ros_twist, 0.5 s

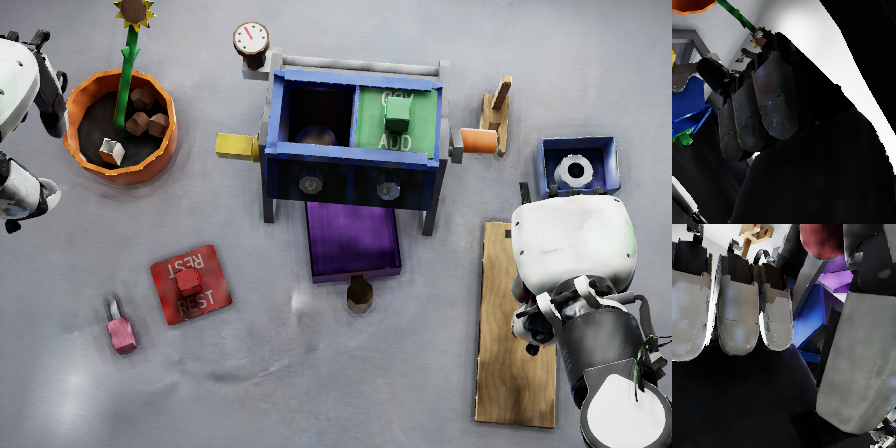R 418 -132 73, 1 49 -87, -100 2 -1, 25, tips 44 98 68, 46 47 73, 27 74 5, 40 74 -9, 51 73 -27. L 456 279 191, 2 -70 -71, 100 2 0, 37, tips 35 -104 71, 35 -41 72, 12 -75 5, 24 -76 -10, 38 -78 -26. Camera 229 24 890, 27 3 -96, 11 -99 0

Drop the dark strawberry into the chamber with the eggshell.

right_twist: {linear: {x: -0.024, y: 0.094, z: 0.131}, angular: {x: 0.47, y: 0.10, z: -0.02}}
right_gripper: {position: 0.000}
right_thumb: {thumb_x: 0.000, thumb_y: 0.000, thumb_z: 0.000}
right_index: {index_x: 0.000, index_y: 0.000, index_z: 0.000}
right_middle: {middle_x: 0.000, middle_y: 0.000, middle_z: 0.000}
right_ring: {ring_x: 0.000, ring_y: 0.000, ring_z: 0.000}
right_little: {little_x: 0.000, little_y: 0.000, little_z: 0.000}
left_twist: {linear: {x: 0.000, y: 0.000, z: 0.000}, angular: {x: 0.00, y: 0.00, z: 0.00}}
left_gripper: {position: 0.043}
left_thumb: {thumb_x: 0.000, thumb_y: 0.000, thumb_z: 0.000}
left_index: {index_x: 0.000, index_y: 0.000, index_z: 0.000}
left_middle: {middle_x: 0.000, middle_y: 0.000, middle_z: 0.000}
left_ring: {ring_x: 0.000, ring_y: 0.000, ring_z: 0.000}
left_little: {little_x: 0.000, little_y: 0.000, little_z: 0.000}
